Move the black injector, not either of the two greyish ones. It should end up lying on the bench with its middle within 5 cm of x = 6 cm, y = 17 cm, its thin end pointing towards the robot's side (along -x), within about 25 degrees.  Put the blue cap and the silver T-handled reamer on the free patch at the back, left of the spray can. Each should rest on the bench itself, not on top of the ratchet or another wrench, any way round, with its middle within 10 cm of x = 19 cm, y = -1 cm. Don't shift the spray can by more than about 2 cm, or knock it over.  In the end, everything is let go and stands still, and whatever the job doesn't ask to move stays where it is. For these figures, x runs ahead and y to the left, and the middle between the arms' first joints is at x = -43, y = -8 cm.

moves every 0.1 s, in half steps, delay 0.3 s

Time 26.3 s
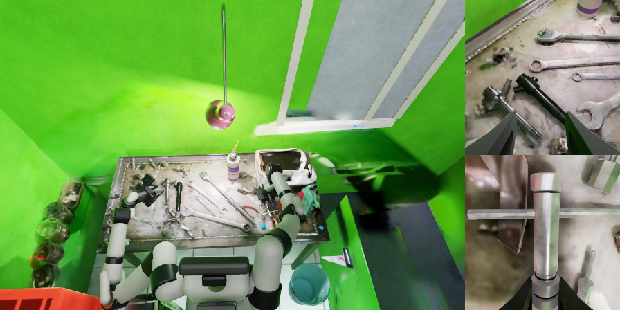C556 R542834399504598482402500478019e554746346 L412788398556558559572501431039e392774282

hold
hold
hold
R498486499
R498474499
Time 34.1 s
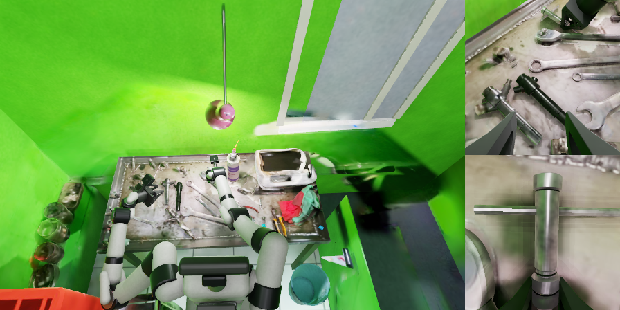C556 R475834440492589545598499520019e503757348 L412788398556558559572501431039e392774282

R498500499499500502514
R499498502500500500508
R499498502
R498486499e502524488
R497472501e502538482
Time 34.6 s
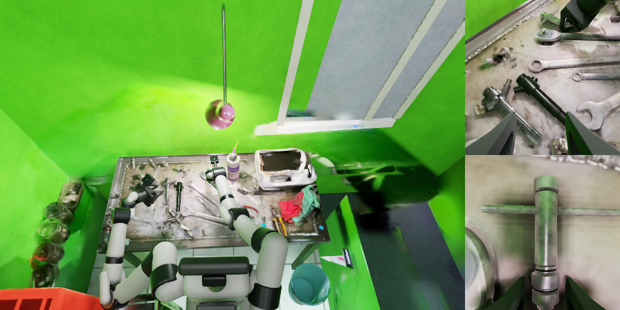C556 R475834440492589545598500519032e503758348 L412788398556558559572501431039e392774282

R497450490503492497500
R504436478503486491500
R520430450505462481500
R541434428507438469500
R576462413500434470500
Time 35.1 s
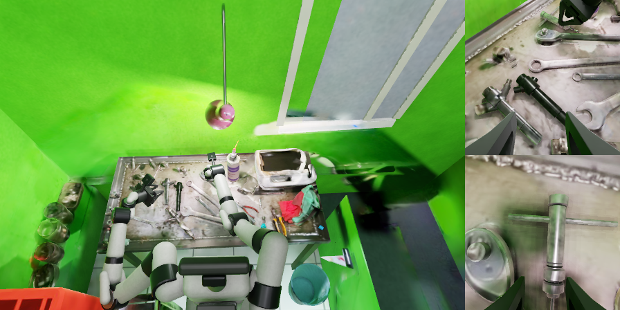C556 R471822439489588547596498527032e509764344 L412788398556558559572501431039e392774282

R612486413494440470500
R628482423494442468500
R618472421496440471500
R619472428497442473500
R624476434497442473500
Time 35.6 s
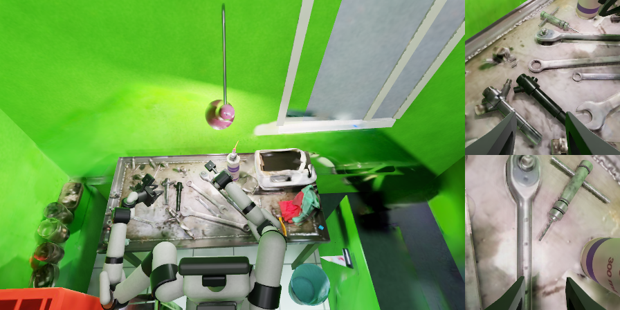C556 R483813419483590540568481571032e538768340 L412788398556558559572501431039e392774282

R629482438495452479500
R632482445495464483500
R636492453496474488500
R632500452493476491500
R635504455491478490500
